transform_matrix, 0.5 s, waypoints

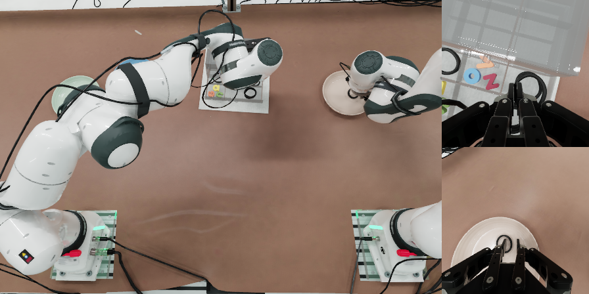R 513 -495 35, 24 -36 -90, -82 -57 1, 28. L 562 -66 91, 39 7 -92, 16 -99 -1, 6. Camera -44 20 1046, 32 3 -95, 0 -100 -3
right matrix: 0.522 -0.819 0.240 0.513 -0.736 -0.574 -0.358 -0.495 0.431 0.010 -0.902 0.035; gripper: 0.028
left matrix: 0.907 0.162 0.388 0.562 0.146 -0.987 0.069 -0.066 0.394 -0.006 -0.919 0.091; gripper: 0.006

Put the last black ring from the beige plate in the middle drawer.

right matrix: 0.513 -0.824 0.241 0.514 -0.741 -0.567 -0.361 -0.495 0.434 0.006 -0.901 0.017
left matrix: 0.909 0.164 0.383 0.568 0.150 -0.986 0.068 -0.068 0.389 -0.004 -0.921 0.074; gripper: 0.000
